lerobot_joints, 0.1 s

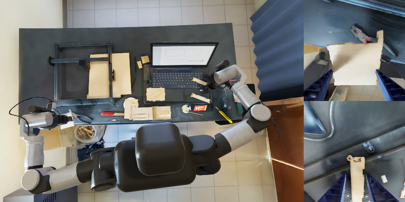R joints -46 -82 56 -88 -90 63 46, 353 -411 46, 1 0 -100, -88 48 0, 38. L joints 22 83 20 -99 84 83 83, 216 527 112, -1 0 -100, 13 -99 0, 82. Camera 175 -14 1234, 9 -1 -100, -13 -99 0
{"right_j1.pos": -45.8, "right_j2.pos": -82.1, "right_j3.pos": 56.1, "right_j4.pos": -87.8, "right_j5.pos": -89.6, "right_j6.pos": 63.3, "right_j7.pos": 45.7, "right_grip.pos": 37, "left_j1.pos": 22.4, "left_j2.pos": 82.5, "left_j3.pos": 20.2, "left_j4.pos": -99.4, "left_j5.pos": 84.2, "left_j6.pos": 82.6, "left_j7.pos": 82.6, "left_grip.pos": 79}

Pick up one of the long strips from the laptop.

{"right_j1.pos": -45.6, "right_j2.pos": -81.9, "right_j3.pos": 56.2, "right_j4.pos": -87.7, "right_j5.pos": -89.4, "right_j6.pos": 62.9, "right_j7.pos": 45.2, "right_grip.pos": 0, "left_j1.pos": 22.2, "left_j2.pos": 80.2, "left_j3.pos": 20.8, "left_j4.pos": -106.5, "left_j5.pos": 81.8, "left_j6.pos": 84.6, "left_j7.pos": 71.6, "left_grip.pos": 40}
